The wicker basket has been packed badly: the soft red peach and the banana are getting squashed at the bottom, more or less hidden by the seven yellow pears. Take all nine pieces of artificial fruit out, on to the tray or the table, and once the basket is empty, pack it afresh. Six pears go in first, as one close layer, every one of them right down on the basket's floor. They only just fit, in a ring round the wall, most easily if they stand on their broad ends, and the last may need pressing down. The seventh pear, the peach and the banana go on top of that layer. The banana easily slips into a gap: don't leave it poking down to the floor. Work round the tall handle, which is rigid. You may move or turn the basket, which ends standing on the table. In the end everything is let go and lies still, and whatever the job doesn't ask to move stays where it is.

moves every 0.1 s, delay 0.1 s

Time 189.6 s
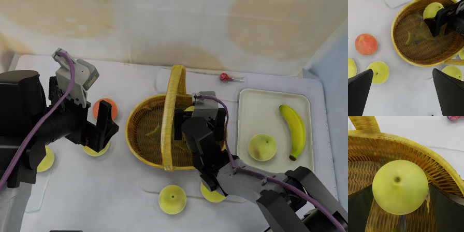C566 R517707341496545589600503503080 L466658318549562561584486447087

R498466498497495503500 L515514475491478505500
R494457506498494504500 L514516474491477505500
R493444520500493506500 L511519475493476504500
R492441525499491507500 L508521477495476504500
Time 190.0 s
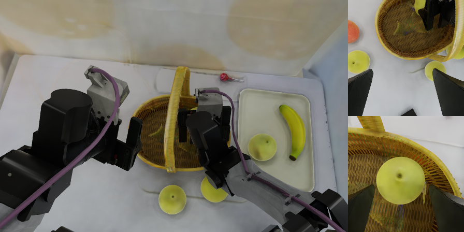C566 R520700340494555583600501507080 L478661305540570559589485457087

R493441527498489507500 L506522477497476504500
R490453520500490506500 L499515488499479503500
R491454520500489506500 L499517489501480502500
R494456519497487505500 L502521485503482502500
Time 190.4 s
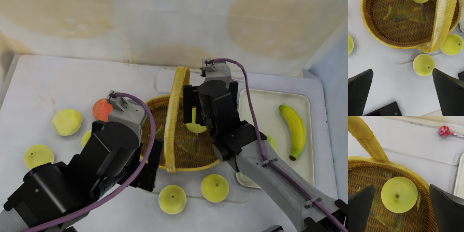C566 R521688346487561578599505513080 L484666297532573561594486468087

R497450525496487505500 L506527477503484502500
R493461520499489504500 L499518489504485501500
R494467514500488504505 L498517492506484500500
R499471507498488504505 L500521488507485500500
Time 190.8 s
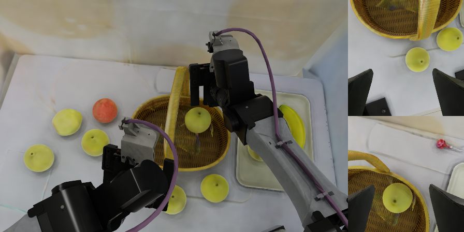C566 R523679350479566572598508520083 L488672289527572564596487474087

R505465510498488504500 L504529480507486500500
R507464504501488505500 L504530482509485498500
R509468496503487505500 L505529483510485497500
R511472487503487505500 L505529484510485496500
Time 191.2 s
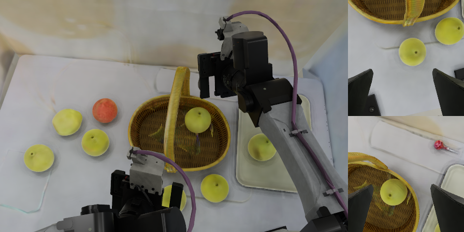C566 R529674351473569567596512526084 L491682279524571566597490477087

R514470479506487506500 L506526487511485494500
R516467473509488506500 L505524489511486493500
R517474467509488506500 L506522490511487492500
R508488472505489504500 L503514497509489492500
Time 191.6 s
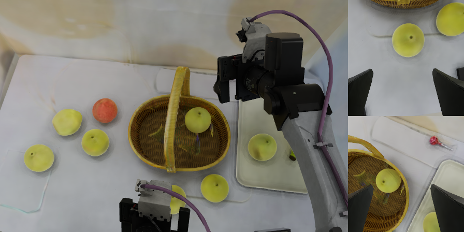C566 R538666344465564568593515533084 L495691271520567572598489483087

R508494473503489504500 L503512499509491493500
R511495470502489504500 L502512499509493494500
R516492467503489503500 L502515498509494496500
R507488476505490503500 L499511502508495497500
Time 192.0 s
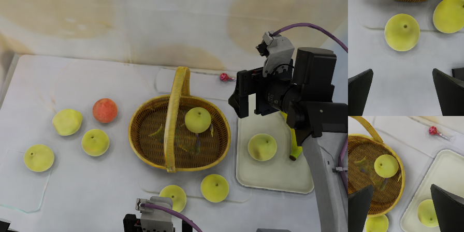C566 R545666335460564566591518537084 L497696267518563575598484489087

R503489481505489503500 L499508507507496497500
R503492482504490503500 L498507510507498498500
R505492483504492502500 L498507511507499500500
R502489485505492502500 L498506511506499501500
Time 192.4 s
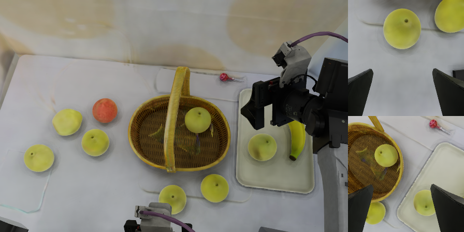C566 R549664330456562565589519542084 L498698267518562577598482492087

R500489487505492502500 L498505511506499501500
R497490492504494501500 L497504511506500501500
R497489494505494501500 L496504513506500502500
R498487494505495501500 L496504515507500502500
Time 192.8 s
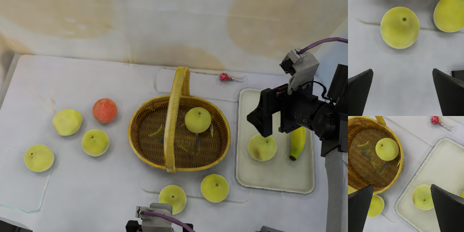C566 R551664326452562563587520546084 L499700267518562577598480492087

R500486494505496501500 L496504516507500502500
R500484494506495501500 L495505517507500503500
R500483495506495501500 L495504517506500503500
R498482498507496501500 L495502514506501503500
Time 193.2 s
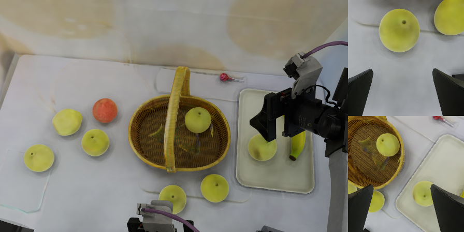C566 R553665324451562561586522546084 L499702269518561577598480493087

R496482500507496500500 L494500512506501503500
R495483501506497500500 L494499510506501503500
R495483501506497500500 L494499510506500502500
R495483501506498501500 L495499510506500501500
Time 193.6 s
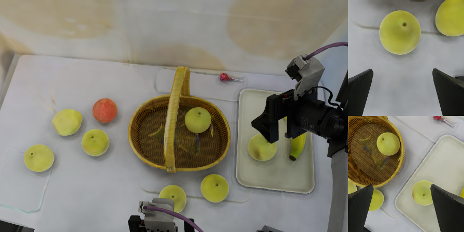C566 R553664324451561562585521548084 L499702269518561577598482492087

R495484500505498501500 L495499510506500501500
R495484500505498501500 L495498510506500501500
R495484501505498501500 L495498510506500501500
R495484501505498501500 L495498510506499501500
R495484501505498501500 L495498509506499501500
R495484501505498501500 L495498509506499501500
R495484500505498501500 L495498509505500501500
R496487500504498501500 L496498509505500500500
R497492499503499501500 L495498509505499501500
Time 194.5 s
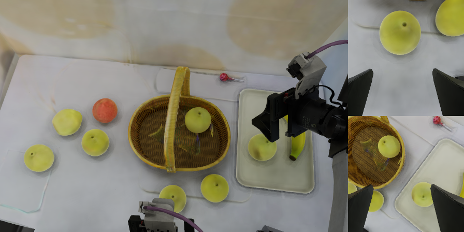C566 R552661324450559563585520549084 L499702270518561577598482491087

R498496500 L495498509505499501500
R498496500 L495498509505499501500
R498497500 L495498509505499501500
R499497500 L495498509505499501500
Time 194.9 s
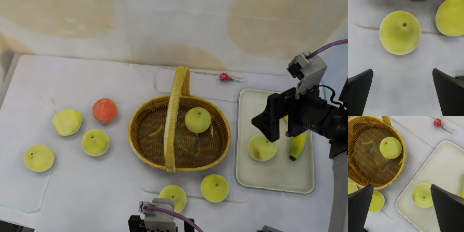C566 R552661324449559563585520550084 L499702270518561577598482491087

R499497500 L495498509505499501500
R499497500 L495498509505499500500
R499497500 L496499508505500500500
R499497500 L497499506504500500500
R499498500 L498498505
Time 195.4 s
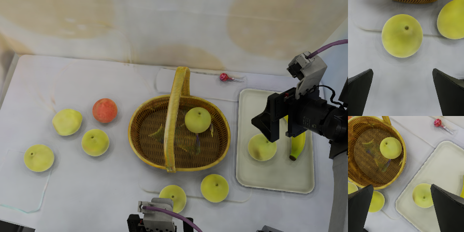C566 R552661324449558563584520550084 L498702271517559579598483491087

L498498504
L498499504
L498499504
L498499504
L500504510
L501509517
